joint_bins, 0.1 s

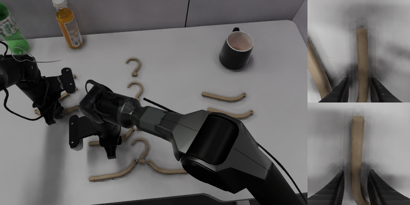R joints 55 140 -109 -2 65 -41, 285 77 18, 2 0 -100, 100 9 2, 26. L joints -9 120 -75 -5 47 71, 386 236 17, 2 -8 -100, -97 -26 0, 25. Camera 6 -18 714, 49 -4 -87, -7 -100 0

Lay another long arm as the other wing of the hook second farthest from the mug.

128 128 128 128 128 128 68 128 128 128 128 128 128 68
